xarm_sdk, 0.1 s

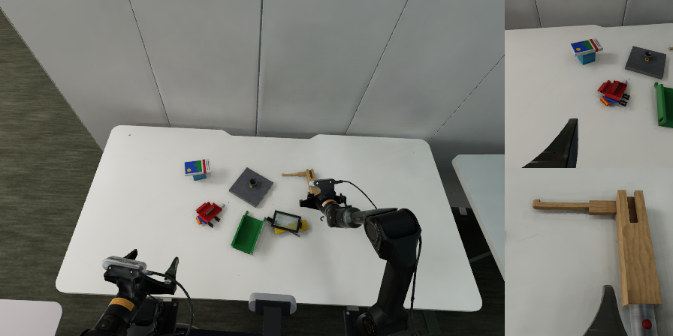R 434 -198 48, 70 11 -70, 15 -99 0, 51. L 106 279 295, 86 -15 -48, -15 -99 3, 101. Camera -80 48 1042, 53 0 -85, 4 -100 3
right.set_servo_cartesian([433.7, -197.8, 48.4, -179.7, -45.2, 8.7])
right.set_gripper_position(426)
left.set_servo_cartesian([106.1, 279.0, 295.2, 176.2, -61.2, -5.4])
left.set_gripper_position(850)

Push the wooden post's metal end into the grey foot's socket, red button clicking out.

right.set_servo_cartesian([452.5, -197.5, 32.5, -179.5, -45.2, 8.1])
right.set_gripper_position(415)
